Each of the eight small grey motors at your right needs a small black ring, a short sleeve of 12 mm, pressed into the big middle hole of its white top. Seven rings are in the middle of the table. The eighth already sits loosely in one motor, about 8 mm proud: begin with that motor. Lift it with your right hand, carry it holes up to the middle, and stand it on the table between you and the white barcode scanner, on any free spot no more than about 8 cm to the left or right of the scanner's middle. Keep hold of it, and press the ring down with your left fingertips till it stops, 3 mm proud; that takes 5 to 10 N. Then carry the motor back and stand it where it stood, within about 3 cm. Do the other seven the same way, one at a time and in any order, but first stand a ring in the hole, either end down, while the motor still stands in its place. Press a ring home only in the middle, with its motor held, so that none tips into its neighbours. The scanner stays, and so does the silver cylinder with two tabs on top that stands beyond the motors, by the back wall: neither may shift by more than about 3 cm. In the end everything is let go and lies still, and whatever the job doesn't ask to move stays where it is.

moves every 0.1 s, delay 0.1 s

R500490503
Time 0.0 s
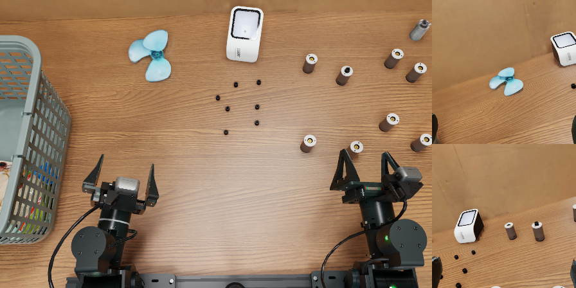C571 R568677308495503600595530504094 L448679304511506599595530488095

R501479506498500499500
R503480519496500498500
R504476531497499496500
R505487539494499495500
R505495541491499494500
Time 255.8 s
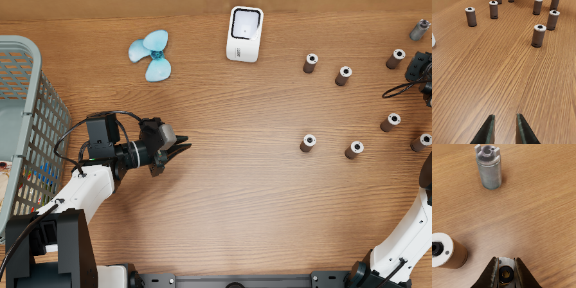C571 R626709378529566569593499462011 L476698320586537535538498408013

R497504500
R497502500499500500504
R497501500
R498501501500499500490
R498501501
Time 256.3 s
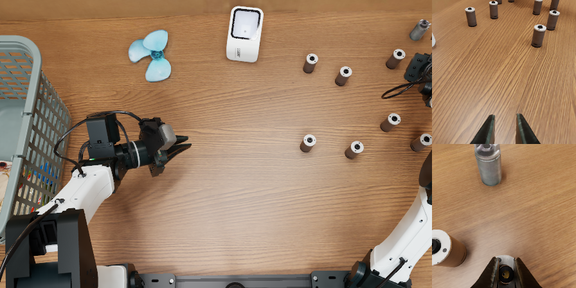C571 R626710378528567569593499462011 L476698320586537535538498408013

R498501500500500500504
hold
R500501500500500500490
R500501500
R499501500500500500504
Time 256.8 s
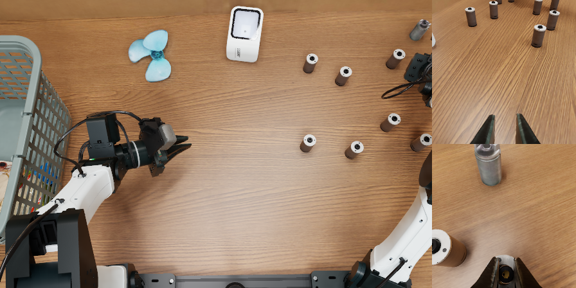C571 R626711378528567569593499462011 L476698320586537535538498408013

hold
R499501500500500500490
R499501500500500500537
R499501500500500500538
R499502500500500500524
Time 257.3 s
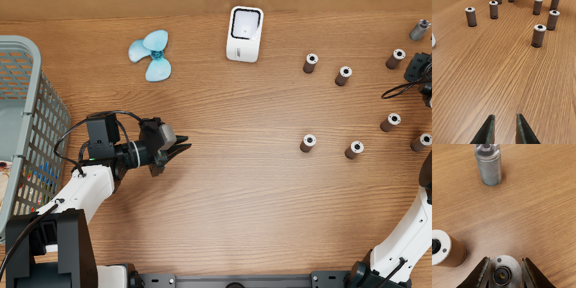C571 R626710378528567569593499462023 L476698320586537535538498408013

R499502500
R499502499
R499502499
R498506498
R498510497
R498515495
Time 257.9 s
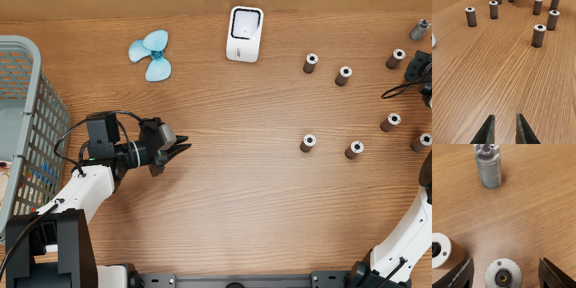C571 R626710378529566570593500462047 L476698320586537535538498408013

R497518494497500501500
R497516495497500501500
R498513496
R498512497
R498513497
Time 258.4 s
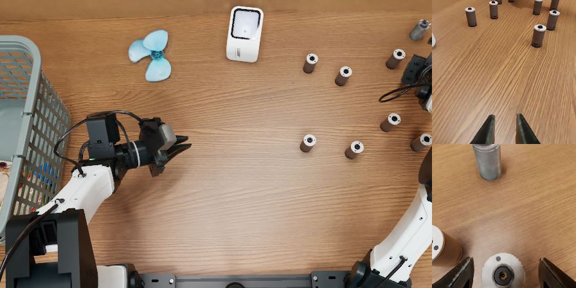C571 R626714378529566569593500462047 L476698320586537535538498408013

R498512496
R498509496
R498506496
R498504497
R498504497
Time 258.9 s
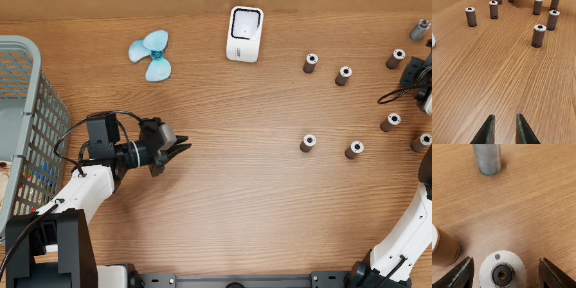C571 R626716378529567569593500462047 L476698320586537535538498408013

R498504497
R499503498
R499502499
hold
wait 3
R500500500500500500470
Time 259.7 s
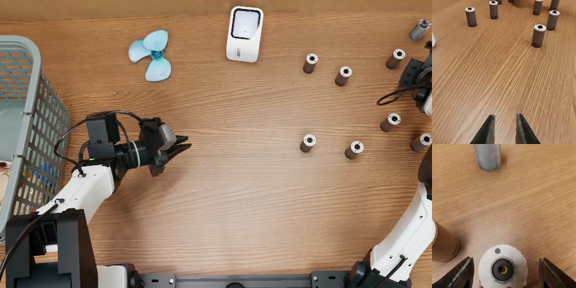C571 R626717377528567568593500462047 L476698320586537535538498408013

R500500500500500500470
R500500500500500500486
R500500499500500500489
R500500500500500500489
R500500499500500500489
R500487499
R500474499
R491467495500497500490
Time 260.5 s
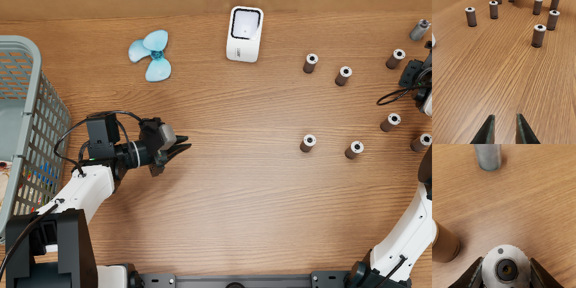C571 R625717377528568568593500462030 L476698320586537535538498408013

R484458495502494499490
R473458493504490498490
R466456492506488498490
R462457492507486498490
R461460492507485498490
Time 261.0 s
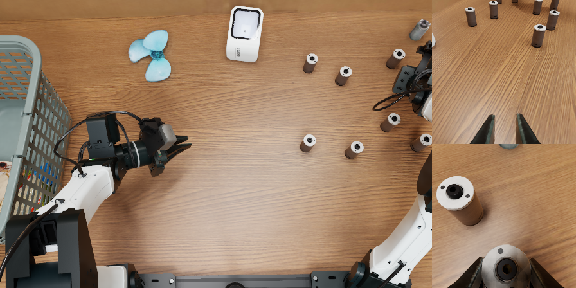C571 R616714370522573565595500468030 L476698320586537535538498408013

R461463492507484498490
R461465492508483498490
R460466492508482498490
R460467491508482498490
R459467491508481498490
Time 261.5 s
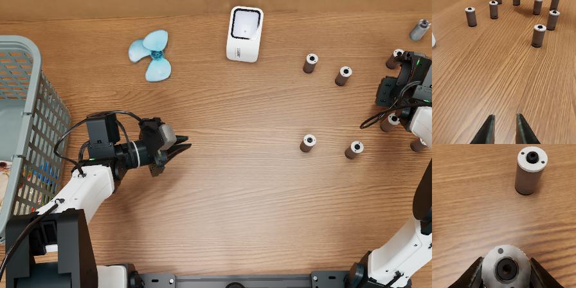C571 R601711362509573568599501486030 L476698320586537535538498408013

R459468491508481498490
R459469491508481498490
R459471490508480499490
R458471489508480499490
R458472489507480499490
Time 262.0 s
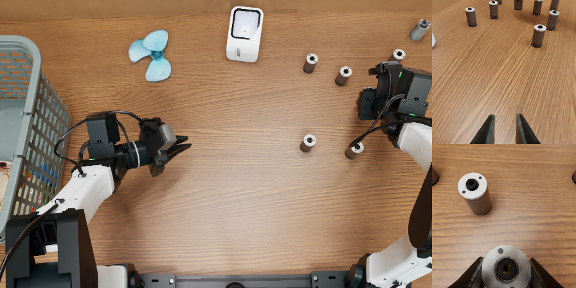C571 R585709355494572569600501507030 L476698320586537535538498408013

R457472489507480499490
R457474488507480500490
R457476486507480500490
R457477485506479501490
R457477485506479501490
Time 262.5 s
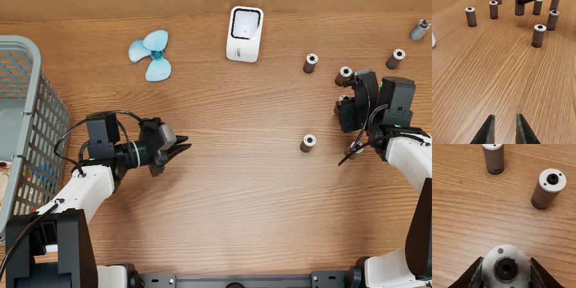C571 R569707349479571567596501530030 L476698320586537535538498408013

R457477485506479501490
R457477485506480501490
R457477484507480501490
R457478484507481501490
R457479483506481502490
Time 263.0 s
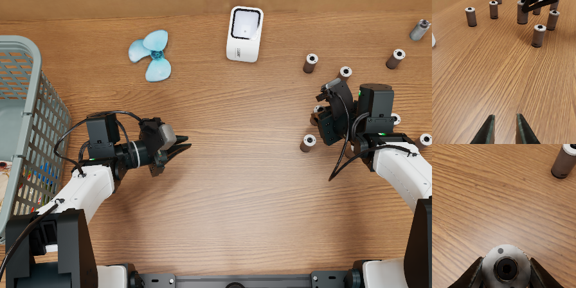C571 R553705341463571560586501551030 L476698320586537535538498408013

R457480483505481502490
R458481483505481502490
R458482483506482502490 L512502502500505500493
R458483483506482503490 L523504503499510500493
R458485482505483503490 L533503506500516500500
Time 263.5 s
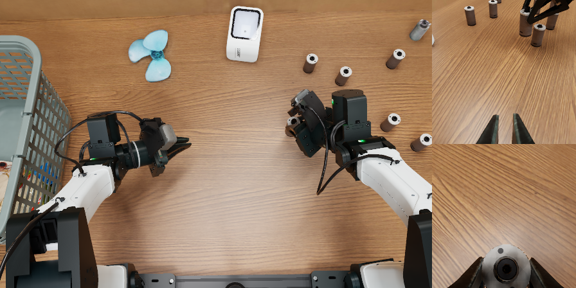C571 R539705335452571552574501567030 L476698320586537535538498408008

R458485483505484503490 L537500507502520500500
R459489483505484503490 L538499507504522499500
R460492484505485503490 L538499507506523499500
R465498487505487503490 L532498506507519498500
R470504488503488503490 L527497505509516497500
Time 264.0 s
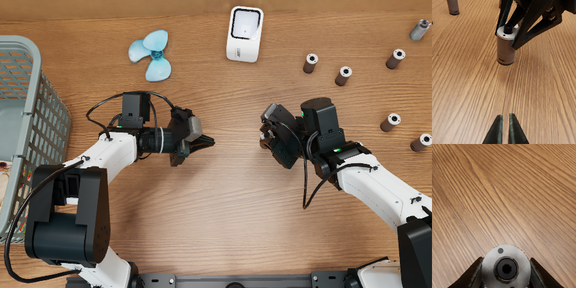C571 R521705327442570542558500582030 L491702322592539508513490401003

R481510491501491502490 L521497504507512497500
R487510494501492502490 L520498503505510498500
R491508497502493503490 L519499502504508498500
R492508498502494503490 L519501501503506498500
R493507498502495503490 L517502501502504498500
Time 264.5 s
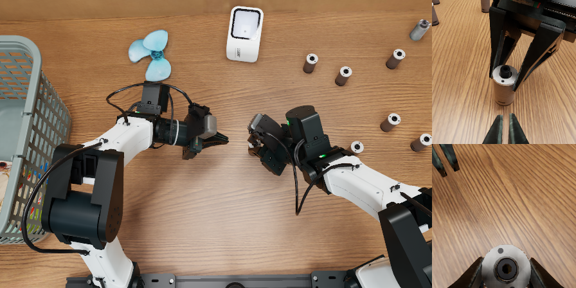C571 R516711324439569537552500586030 L498704323592538498501494400003

R494505498501496502490 L515502501502502498500
R494503498502496502490 L513502500
R494498500502496503490 L509504497497501499500
R495499500502496503490 L507507494495501500500
R495499500502496503490 L508509494496501500500
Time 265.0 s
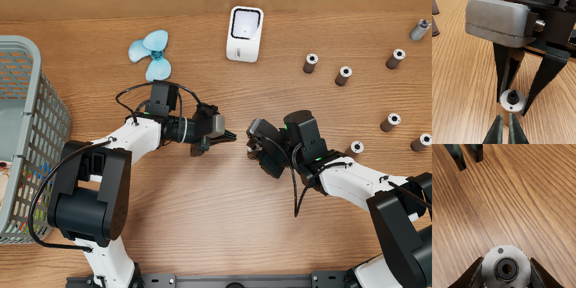C571 R515717324438570536550500586030 L503704325593537498498500400003

R495501500502497502490 L509509494497501500500
R496503499501497502490 L509510493496500500500
R498503498 L507510492495500501500
R499502497 L504509493494500501500
R500502496 L503507494495500501500
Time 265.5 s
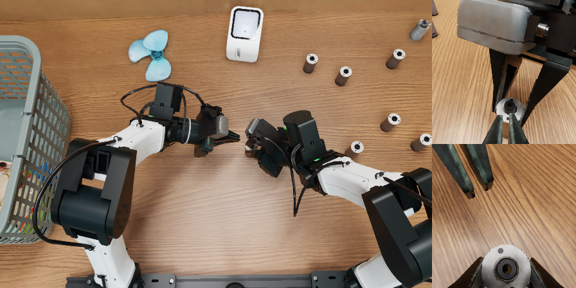C571 R514717325436567538549499587030 L505705325593536498498501400003

R500502496 L502507494496500501500
R499502496 L502507494497501501500
R500502496 L502507494497501501500
R500502496 L502506495
R500502496 L501504496
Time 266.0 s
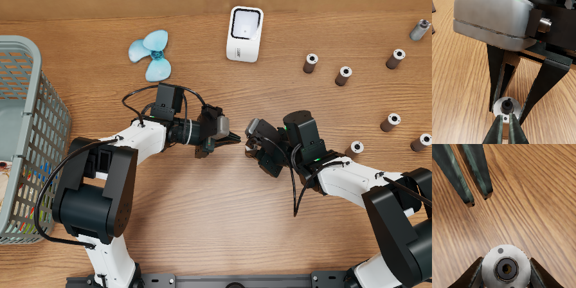C571 R514717325436567537549498587030 L505706325593536497498498400003

R500502497 L501502498
R501502498
R501502499
R501502499
R501502499
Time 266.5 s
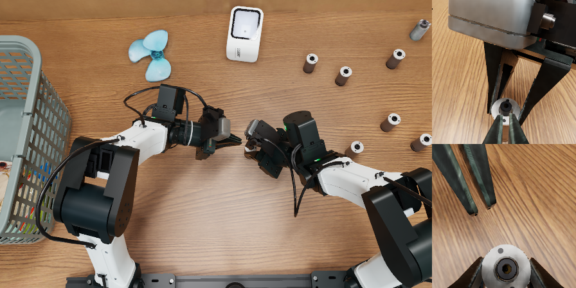C571 R514717324435567536547499588030 L506707324593536496497497400003

R501502499
R501502499
R501502499
R500502499
R500502499
hold
L510501499
R501501499 L521502499
L526507498
L523512497497498501500
L512511499496497502500
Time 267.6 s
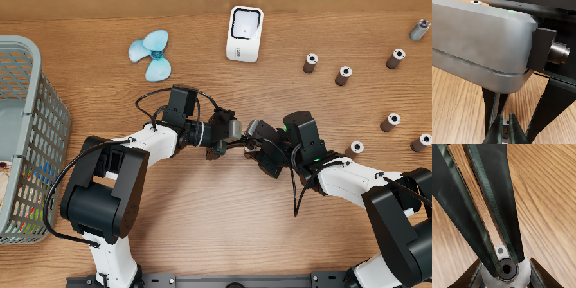C571 R514717324435567536547499588030 L513708323593536496495501400003

L504507500496497502500
L500502503
L499500503
L499500502
L499499502
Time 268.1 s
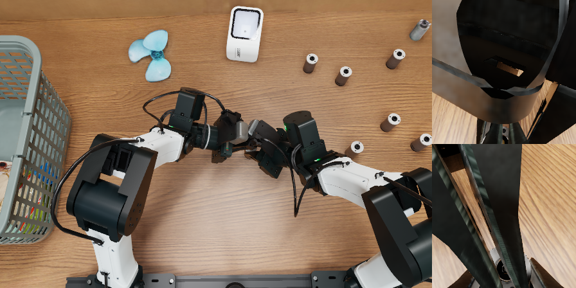C571 R514717324435567536547499588030 L515710323593537496497496400003

L499504501
L499508501
L498512500
L498513499
L496515498
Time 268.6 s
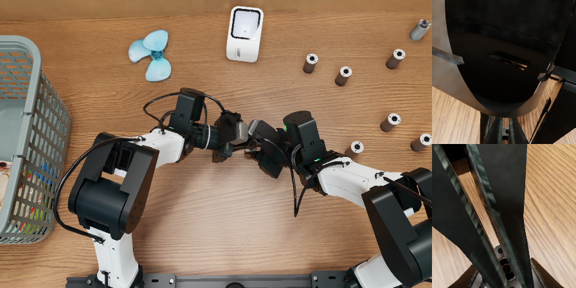C571 R514717324435567536547499588030 L515711323593536497497499400003

L495517498497499502500
L495516498497499502500
L496515498497499503500
L496514498497499503500
L495514499498498503500
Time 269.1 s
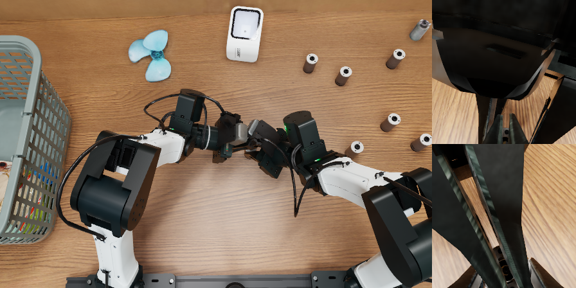C571 R514717324435567536547499588030 L515711323594534496496499400003

L495514499497498503500
L495515499497498503500
L496513498497498503500
L497511498498499503500
L497511498498499503500
L497511498498499503500
L497510499498499503500
L497510499498499503500
L500497499498499503507
L503487499498499503507
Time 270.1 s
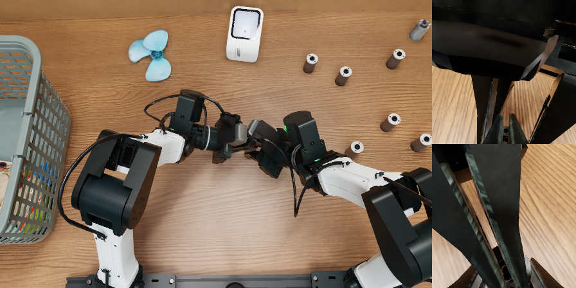C571 R514717324435567536547499588030 L515712323594534495495498400004

L503482502500498503500
R501498501 L497477503502498502506
R501496502 L493474504503499500506
R501494503 L491471504504500498500
R502493505 L493468504506502496500
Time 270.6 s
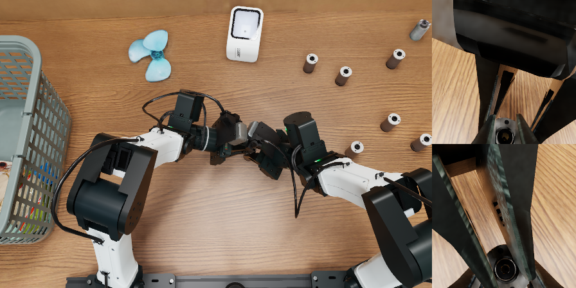C571 R513717322433566534545500589030 L513712322591540496499491400012

R502492507502502499490 L495465505508503495500
R501491508503502499490 L497463507509503494500
R501490508503502499490 L498461508510503493500
R501489509503503499490 L498459509511503493500
R501488509504503500490 L498457510512503492500
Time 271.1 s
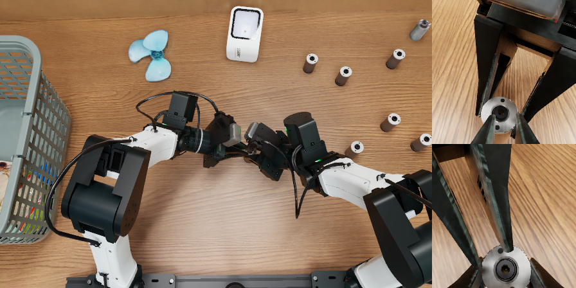C571 R513717322433567532545501589030 L509713320590543494500486401013

R500488510504502500490 L500456513513503492500
R500488510504502500490 L503457513513503491500
R500488510504502500490 L505457513513503491500
R500488510504502500490 L505458513512502491500
R499488510504502500490 L505458513512502491500
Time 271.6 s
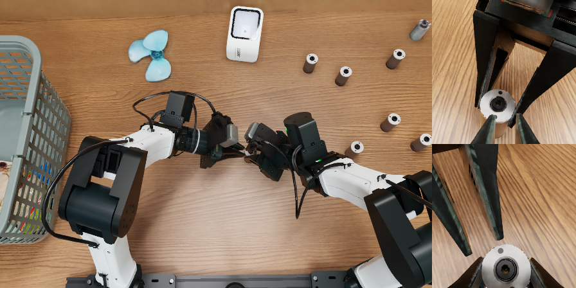C571 R513717321434567532545502589030 L507712319590543493499486401013

R499488510504502500490 L505458513512502491500
R498489510504502501490 L505463512511502493500
R498490510504501501490 L503476507507502495500
R497490509504501501490 L501490502503501498500
R497490508504500501490
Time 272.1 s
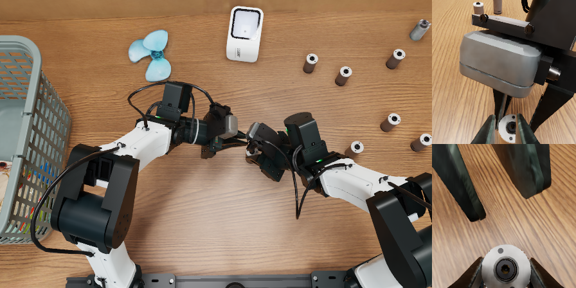C571 R514717321435569533546502589030 L509702323593537496497496400013

R496490507503500502490
R496491505503499502490
R495491503502498503490
R495492502502498503490
R495493501501498503490
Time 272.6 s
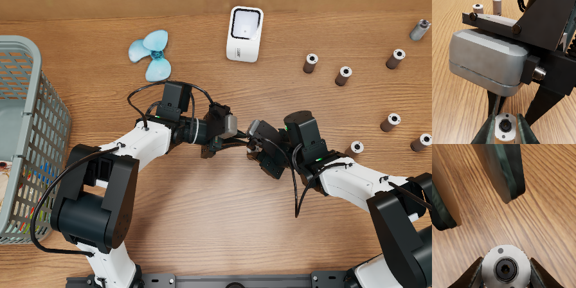C571 R515716323437569536548499587030 L509702323593537496497497400013

R496495500501498502490
R497496499
R498498499
hold
hold
